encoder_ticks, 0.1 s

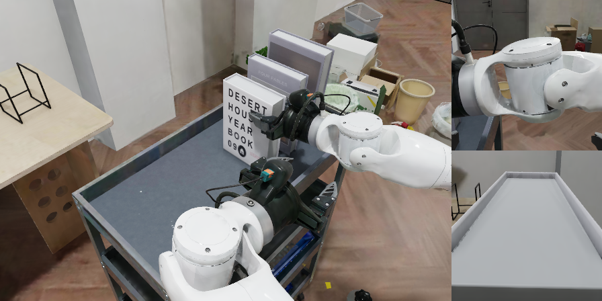R joints -56 -88 55 -75 26 21 -34, 677 -14 170, 98 5 -18, 5 -100 0, 47. L joints 50 -28 -50 -85 -58 4 -73, 429 142 239, 5 -98 -18, -100 -5 0, 77. Camera 219 536 678, 53 -52 -67, -69 -72 0
1413,1042,2670,1192,2343,2287,1663,47,2616,1724,1478,1076,1389,2097,1213,77

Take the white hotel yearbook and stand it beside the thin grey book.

1413,1042,2668,1192,2343,2289,1664,3,2614,1725,1481,1076,1387,2096,1213,78
